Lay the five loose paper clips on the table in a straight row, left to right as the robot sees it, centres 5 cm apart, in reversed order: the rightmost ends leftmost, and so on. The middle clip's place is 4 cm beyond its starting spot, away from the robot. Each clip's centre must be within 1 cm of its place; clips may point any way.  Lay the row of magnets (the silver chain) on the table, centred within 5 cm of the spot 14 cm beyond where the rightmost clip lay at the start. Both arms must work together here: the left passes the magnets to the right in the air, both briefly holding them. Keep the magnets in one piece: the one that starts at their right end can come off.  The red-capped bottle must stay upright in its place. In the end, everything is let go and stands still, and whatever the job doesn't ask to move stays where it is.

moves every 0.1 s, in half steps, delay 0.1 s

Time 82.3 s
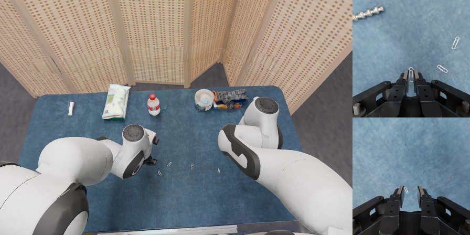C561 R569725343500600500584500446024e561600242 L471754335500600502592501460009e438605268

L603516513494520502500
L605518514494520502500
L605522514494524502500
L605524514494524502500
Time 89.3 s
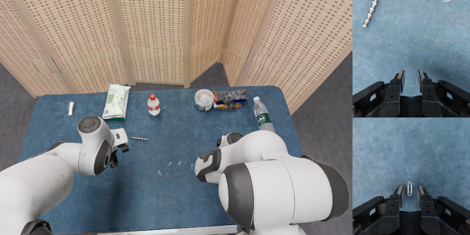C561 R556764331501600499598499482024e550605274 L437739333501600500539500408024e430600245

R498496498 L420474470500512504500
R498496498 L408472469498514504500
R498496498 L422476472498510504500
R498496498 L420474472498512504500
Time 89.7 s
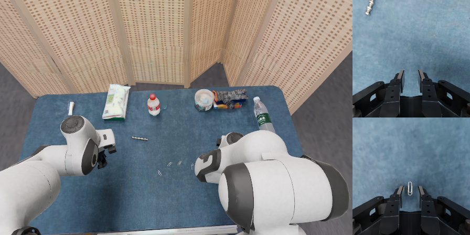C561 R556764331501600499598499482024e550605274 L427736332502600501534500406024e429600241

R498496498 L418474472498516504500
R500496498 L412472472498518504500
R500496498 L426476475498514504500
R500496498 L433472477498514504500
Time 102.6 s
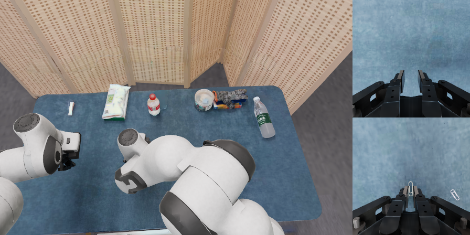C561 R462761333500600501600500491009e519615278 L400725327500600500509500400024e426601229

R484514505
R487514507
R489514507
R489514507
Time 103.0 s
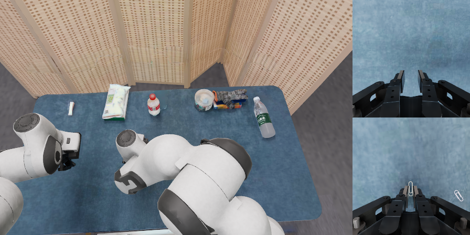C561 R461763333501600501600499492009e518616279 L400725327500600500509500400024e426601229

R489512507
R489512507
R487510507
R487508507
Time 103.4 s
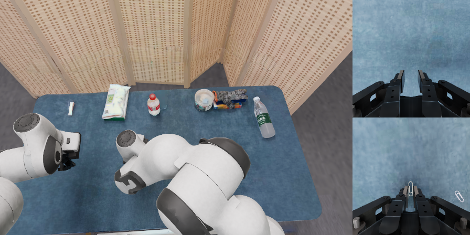C561 R461764332501600500600499492009e518617280 L400725327500600500509500400024e426601229

R487506509
R487504509
R487504509
R489506507
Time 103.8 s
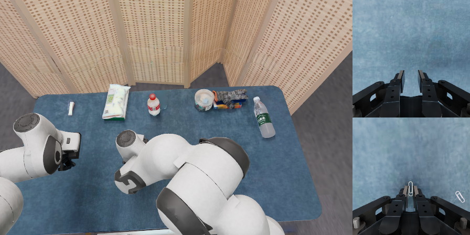C561 R461765333501600500600499492009e518617280 L400725327500600500509500400024e426601229

R494506506
R496504502
hold
hold
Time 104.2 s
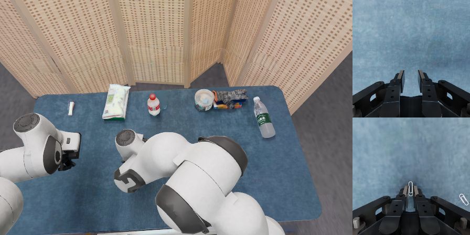C561 R460766334501600500600499491009e517618282 L400725327500600500509500400024e426601229

R500496498
R502496498
R502496498
R502496498
R502496498
R502496498
R502496498
R502496498500498500515
R502498498500498500515
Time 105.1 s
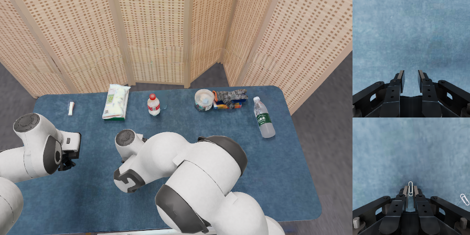C561 R459766334501600500600499492009e517618282 L400725327500600500509500400024e426601229

R506482498500498500515
R510468499
R544444499
R578424498
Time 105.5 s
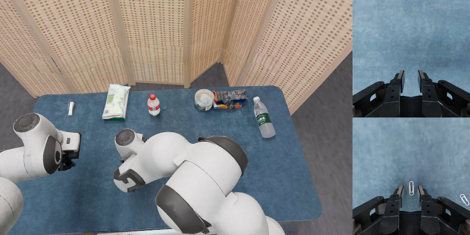C561 R459764334500600500600500492024e518617281 L400725327500600500509500400024e426601229

R607426494
R619434489
R620448483
R590466478496496500500
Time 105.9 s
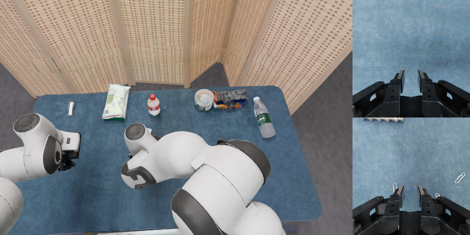C561 R471756337500600501600500491024e526611277 L400725327500600500509500400024e426601229

R588478480496496500500
R588484482496496500500
R599486485
R579486488
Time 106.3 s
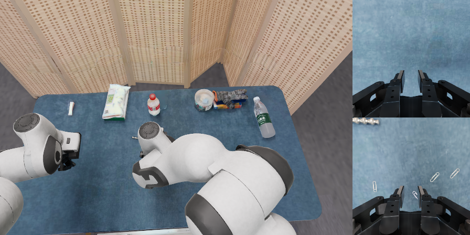C561 R482753336501600501600499493024e532607273 L400725327500600500509500400024e426601229

R581488488
R583490488
R593494489
R575494487
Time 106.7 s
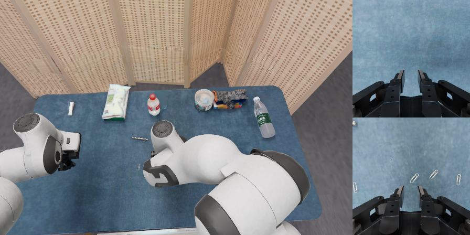C561 R494752336502600500600498493024e537605270 L400725327500600500509500400024e426601229

R577500488500498506500
R579504488500498506500
R589510488500498506500
R573508489
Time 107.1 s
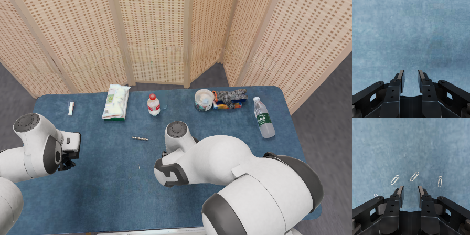C561 R507753336502600500600498494024e541604269 L400725327500600500509500400024e426601229

R569518491
R561526490
R559532490
R553534492
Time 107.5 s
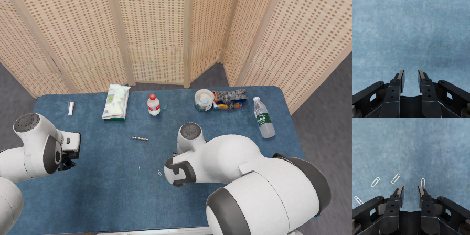C561 R518755336501600500600499494024e543604270 L400725327500600500509500400024e426601229

R541540493
R526544496
R518544497
R512542497
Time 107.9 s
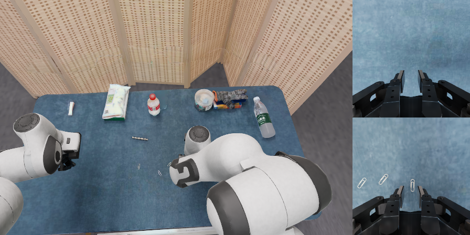C561 R523759335501600501600500494024e543605272 L400725327500600500509500400024e426601229

R508538499
R506534500
R504530500
R502526502
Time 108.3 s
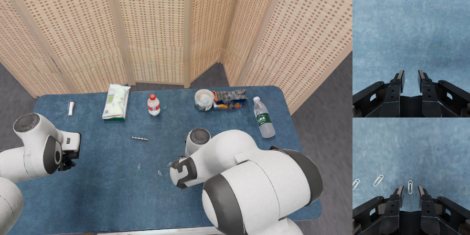C561 R524763335501600501600499494024e542606275 L400725327500600500509500400024e426601229

R502524502
R502520504
R502518504
R502516504
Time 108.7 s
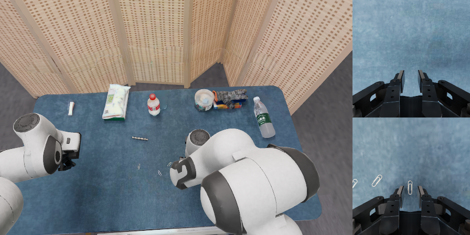C561 R524764335501600501600499494024e541607277 L400725327500600500509500400024e426601229

R502516504
R502518506
R502518506
R502516506
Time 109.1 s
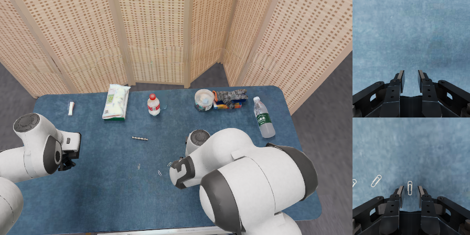C561 R524765335500600500600500494024e541608278 L400725327500600500509500400024e426601229

R500514504
R500510504
R500506504
R500504504
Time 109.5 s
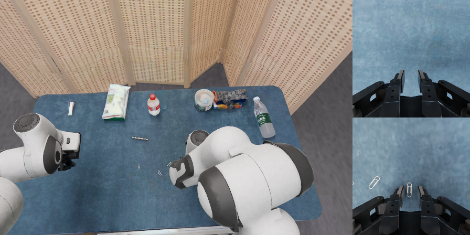C561 R524766335500600500600500494024e540608279 L400725327500600500509500400024e426601229

R500504504
R500504504
R500504504
R500504504
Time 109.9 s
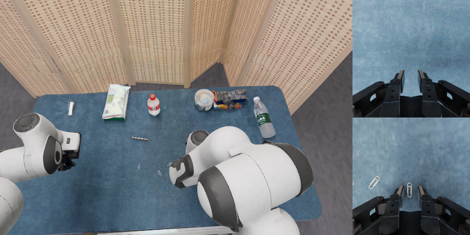C561 R524767335500600500600500494024e540608279 L400725327500600500509500400024e426601229

R500504504
R500504504
R500504504
R500504504
R500504504
R500504504
R500504504500498500485
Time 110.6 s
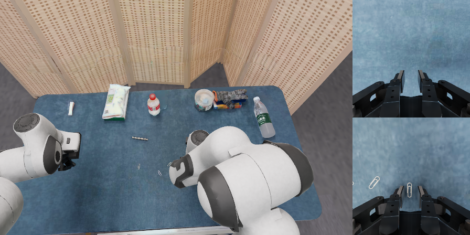C561 R524767335500600500600500494024e540609279 L400725327500600500509500400024e426601229

R500504504500498500485
R500504504500500500485
R506500498
R506494496
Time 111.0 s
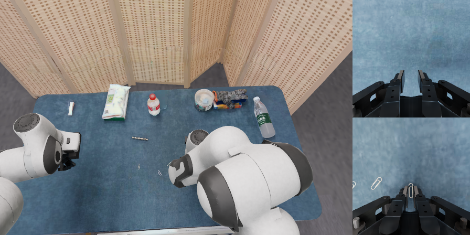C561 R524766335500600500600500495009e540609280 L400725327500600500509500400024e426601229

R506488496
R506478496
R506468496
R506464494
R507460492
R507462488
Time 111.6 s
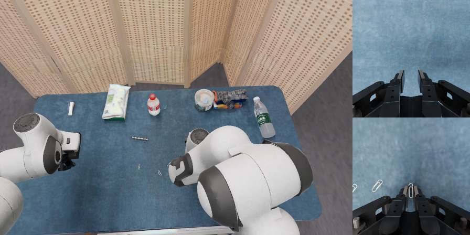C561 R524766337499600501600501495009e540608279 L400725327500600500509500400024e426601229

R505464484
R505468482
R505472482
R505474480
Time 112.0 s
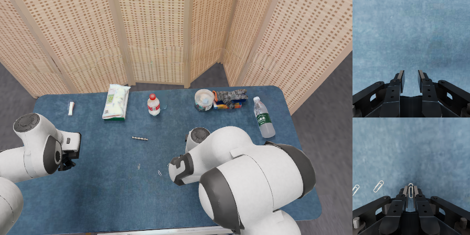C561 R524765337499600501600501494009e541608278 L400725327500600500509500400024e426601229

R505474480
R505474484
R501476488
R499480492
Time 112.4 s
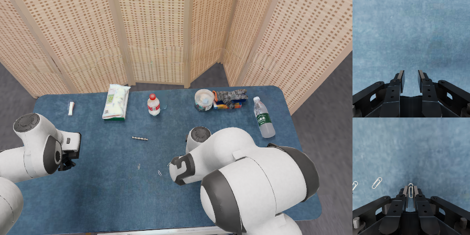C561 R525763336500600499600500495009e542607276 L400725327500600500509500400024e426601229

R498488494
R500496498
hold
R502506504
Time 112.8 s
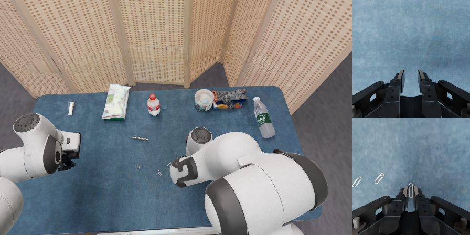C561 R524760334500600500600500495009e543605273 L400725327500600500509500400024e426601229

R500506506
R500506506
R500506506
R500506506
R500506506
R500506506
R500506506
R490500505
R477494506500498498500
R450486504500492498500
R424480503498486500500
R424480501498486500500
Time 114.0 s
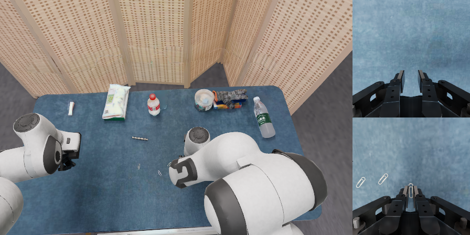C561 R521760335500600501600500497009e542605273 L400725327500600500509500400024e426601229

R414480500498486500500
R410482500498486500500
R410484498498486500500
R404488499498486500500
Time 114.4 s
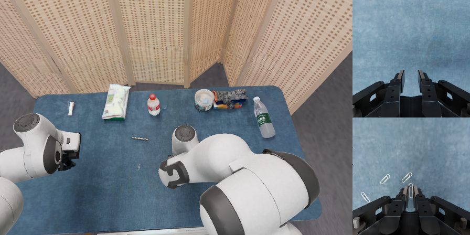C561 R509757336500600501600500504009e540605272 L400725327500600500509500400024e426601229

R402494499498486500500
R406500501496488500500
R404508501496486498500
R402512503496486498500
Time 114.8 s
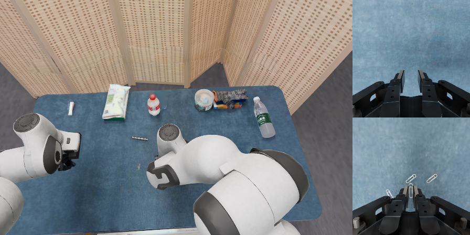C561 R495755335500600501599500511009e536606272 L400725327500600500509500400024e426601229

R404514503496486498500
R410522503498484500500
R422526502498484500500
R436526501498486500500
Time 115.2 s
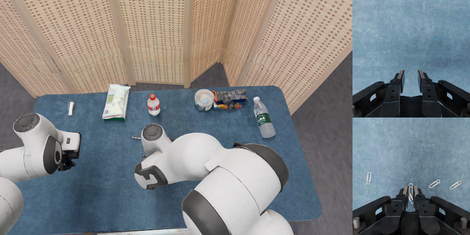C561 R482757336500600501598500519009e531609275 L400725327500600500509500400024e426601229

R446524502498488500500
R458518503498492500500
R468518504498494500500
R474516502
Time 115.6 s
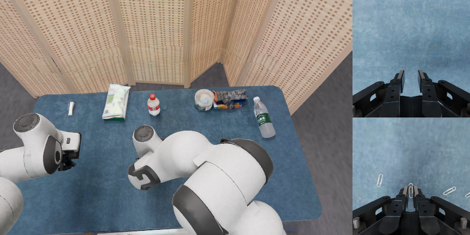C561 R476760336500600500597500524009e526612278 L400725327500600500509500400024e426601229

R478516500500496500500
R480514499
R482514499
R484512501
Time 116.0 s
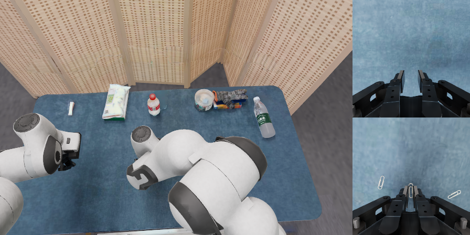C561 R474763336501600499597499526009e524614280 L400725327500600500509500400024e426601229

R486510503
R486508503
R486508503
R486506503
